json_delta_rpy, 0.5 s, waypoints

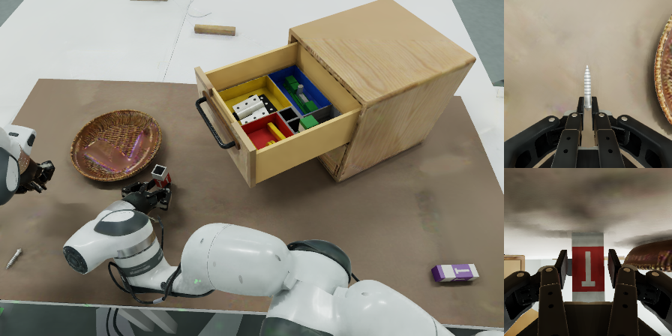R 507 288 30, 84 -23 -49, 27 96 1, 44. L 460 604 71, 19 16 -97, 64 -77 0, 12. Camera -2 -3 862, 57 3 -82, 5 -100 0

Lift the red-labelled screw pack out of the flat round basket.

{"right": {"position": {"x": 2.9, "y": 1.0, "z": -1.1}, "rotation": {"roll": -0.7, "pitch": 0.8, "yaw": 0.5}}, "left": {"rotation": {"roll": 0.0, "pitch": -0.1, "yaw": -0.1}, "grip": 0.02}}
